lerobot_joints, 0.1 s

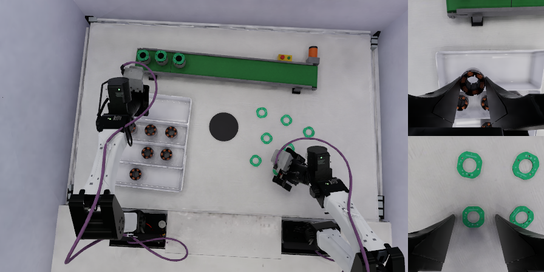R joints 11 74 25 -16 -32 -48, 214 -192 18, 25 60 -76, 92 -39 0, 73. L joints 2 97 66 -22 4 5, 415 312 105, 63 -5 -78, -8 -100 0, 43. Camera 159 77 1064, 15 1 -99, 5 -100 0
{"right_j1.pos": 11.2, "right_j2.pos": 73.9, "right_j3.pos": 25.4, "right_j4.pos": -16.3, "right_j5.pos": -32.4, "right_j6.pos": -48.2, "right_grip.pos": 78, "left_j1.pos": 1.7, "left_j2.pos": 96.5, "left_j3.pos": 66.4, "left_j4.pos": -21.6, "left_j5.pos": 4.4, "left_j6.pos": 5.3, "left_grip.pos": 46}

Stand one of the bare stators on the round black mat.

{"right_j1.pos": 11.1, "right_j2.pos": 74.0, "right_j3.pos": 25.0, "right_j4.pos": -16.7, "right_j5.pos": -32.8, "right_j6.pos": -48.6, "right_grip.pos": 78, "left_j1.pos": 1.8, "left_j2.pos": 95.9, "left_j3.pos": 66.5, "left_j4.pos": -21.3, "left_j5.pos": 4.6, "left_j6.pos": 5.3, "left_grip.pos": 0}
